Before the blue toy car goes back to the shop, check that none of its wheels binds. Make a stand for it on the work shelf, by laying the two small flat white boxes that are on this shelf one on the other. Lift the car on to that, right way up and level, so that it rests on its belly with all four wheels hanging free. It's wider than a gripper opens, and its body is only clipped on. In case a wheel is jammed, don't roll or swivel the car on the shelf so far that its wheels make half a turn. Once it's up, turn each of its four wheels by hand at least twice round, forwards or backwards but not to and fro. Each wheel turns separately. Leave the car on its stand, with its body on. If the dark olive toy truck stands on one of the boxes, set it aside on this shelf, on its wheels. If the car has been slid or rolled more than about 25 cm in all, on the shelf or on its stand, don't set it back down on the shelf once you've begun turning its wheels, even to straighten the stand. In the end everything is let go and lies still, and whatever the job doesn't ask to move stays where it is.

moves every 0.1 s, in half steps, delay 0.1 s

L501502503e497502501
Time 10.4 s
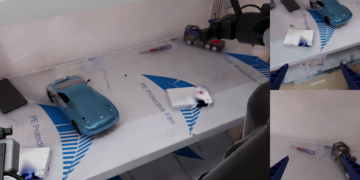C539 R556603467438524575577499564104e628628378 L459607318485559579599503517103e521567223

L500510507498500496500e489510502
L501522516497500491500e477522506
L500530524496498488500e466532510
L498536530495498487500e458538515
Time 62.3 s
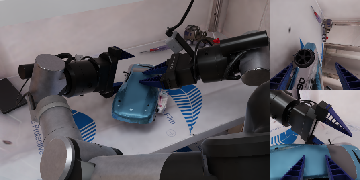C539 R506613408409533525527500596040e625621389 L499622428564532570522405523086e482598323

R503504499 L495504497
R502504501
R502504501
R503504499
R503504499
R502504501
R502504501
R503504499
R503504499
R502504501
R502504501
R503504499
R503480499 L476496496
R506458499 L454492490
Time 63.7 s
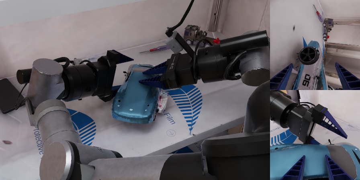C539 R506613408409534525527500596040e624621390 L498623426564532570522405523085e482598322

R511446498501508503540 L433478480
R517440497504512508540 L427466471
R508460491504506508537 L443464473
R500476493503500507517 L463470477
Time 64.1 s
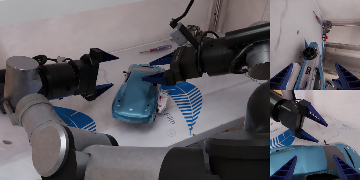C539 R510608408411535530533500595078e622620391 L486619422564532570522405523085e479591325

R496484495501498506507 L483486486
R496484495 L491494496
R497484498
R497484498
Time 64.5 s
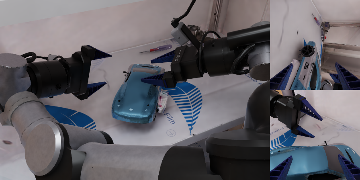C539 R510607407411534530532500595090e622620391 L483616420564532570522405523085e478589324

R498488499
R498490499
R500494500
hold
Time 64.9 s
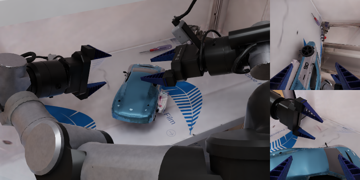C539 R510606407410533530532500595090e622620391 L483616420564532570522405523085e478589324

hold
hold
hold
hold
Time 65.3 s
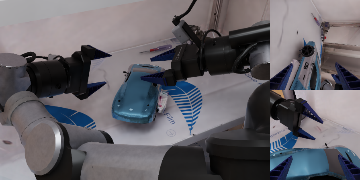C539 R509605407410532530532500595090e621620391 L483616420564532570522405523085e478589324

hold
hold
hold
hold
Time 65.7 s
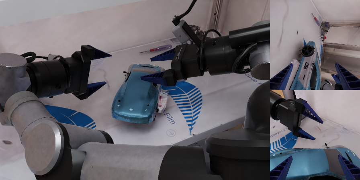C539 R510605407410532530532500595090e622620391 L483616420564532570522405523085e478589324

hold
hold
hold
hold
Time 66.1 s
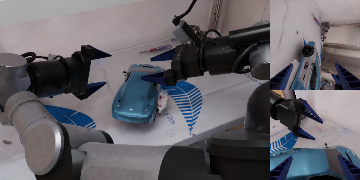C539 R510605407410532530532500595090e622620391 L483616420564532570522405523085e478589324

done
